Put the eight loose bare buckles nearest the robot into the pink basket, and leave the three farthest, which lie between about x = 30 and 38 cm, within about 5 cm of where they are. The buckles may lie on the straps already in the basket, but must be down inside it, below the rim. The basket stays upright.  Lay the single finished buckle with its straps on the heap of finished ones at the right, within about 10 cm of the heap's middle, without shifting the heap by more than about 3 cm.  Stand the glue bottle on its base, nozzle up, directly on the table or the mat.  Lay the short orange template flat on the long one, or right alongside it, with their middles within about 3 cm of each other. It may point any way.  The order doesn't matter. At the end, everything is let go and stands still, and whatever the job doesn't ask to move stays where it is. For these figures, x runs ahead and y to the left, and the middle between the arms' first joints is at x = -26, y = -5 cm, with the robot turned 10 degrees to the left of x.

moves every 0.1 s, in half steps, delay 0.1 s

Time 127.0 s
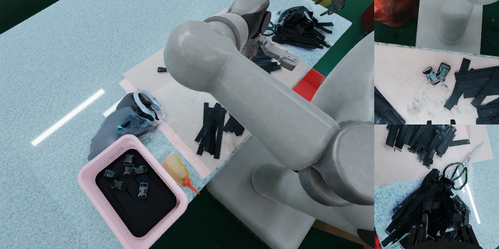C567 R633659445442581506458463583045e706597370 L557678367514598487437499423032e512578315

L560530453499566496500
L547534462499548499500
L533530473499530499500
L516516487499512499500
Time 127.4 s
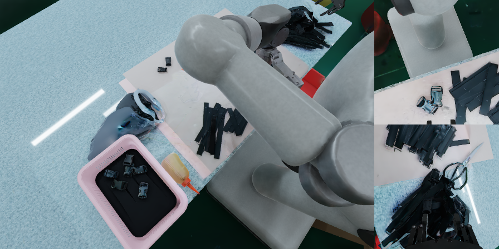C567 R633659445442581506458463583045e706597370 L567684359509598482411500454032e516580319

L506504494e497514497
Le494510497
hold
hold
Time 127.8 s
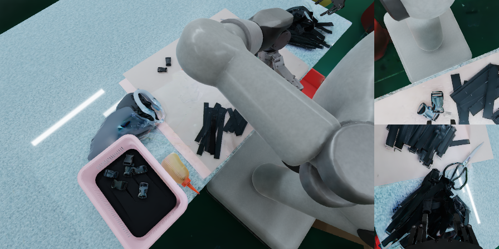C567 R633659445442581506458463583045e706597370 L568685358509598481410499457032e516582320

hold
L506510494501500499506
L511522486501502499506
L516546473
L519564471
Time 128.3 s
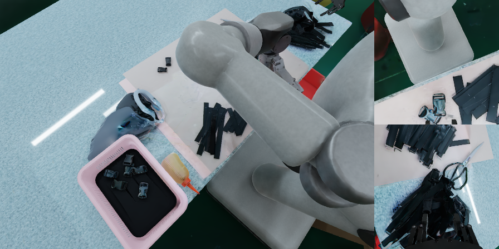C567 R633659445442581506458463583045e706597370 L570688357509598482410501457037e516584319

L516556476e501558496
L507540487e497552491
L506518497499498499471
L503508497500500500471
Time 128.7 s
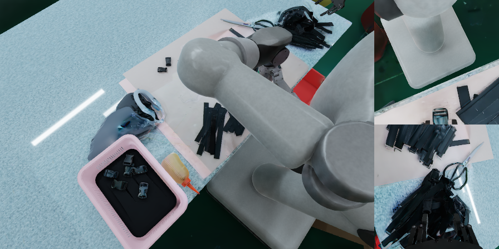C567 R633659445442581506458463583045e706597370 L572697354509598482409500458033e516592319

L499504496500500500481
L499502496500500500483
L499502496499500501483
L500504497499500501483
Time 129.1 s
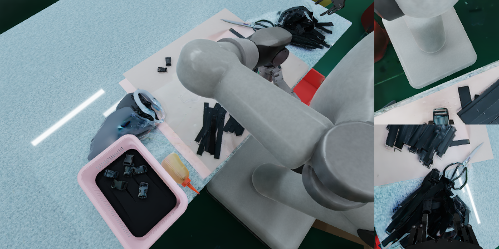C567 R633659445442581506458463583045e706597370 L572697353510598482410501457027e516592319

L500504497
hold
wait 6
L500482497
L500462497
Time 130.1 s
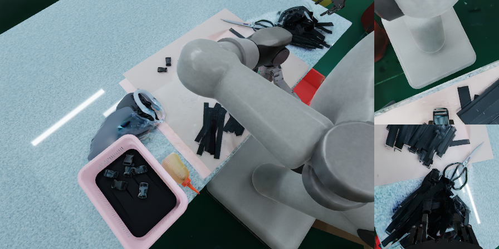C567 R633659445442581506458463583045e706597370 L572697353509598481410500457027e516591318

L482416493501498501490
L465384484501494501490
L427392465503484503490
L397418447504478504490
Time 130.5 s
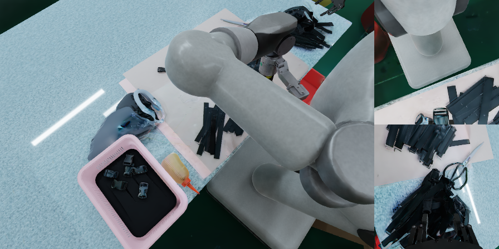C567 R633659445442581506458463583045e706597370 L567680349510598481411500454027e509581312

L376452431503474506490e432422388
L372474424501472507490e445430381
L365484419500470508490
L368484419503468506490
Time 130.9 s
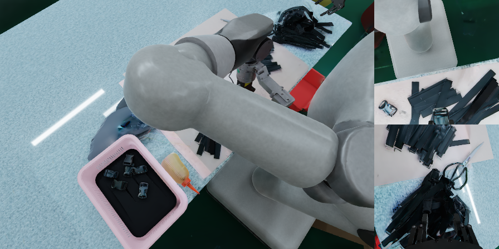C567 R633659445442581506458463583045e706597370 L540671334509598485423497437027e496568287

L371486419503468506490
L372486418503468506490e487484358
L372486418501470504490e499496361
L372484421501470504490
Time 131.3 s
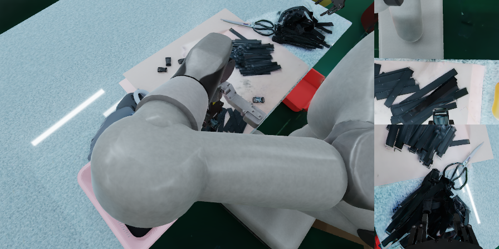C567 R633659445442581506458463583045e706597370 L515668317508599488438496422027e492565259

L372486421501468507490
L371486419501468507490
L372486421503468506490e527538398
L372486421503468506490e528542414
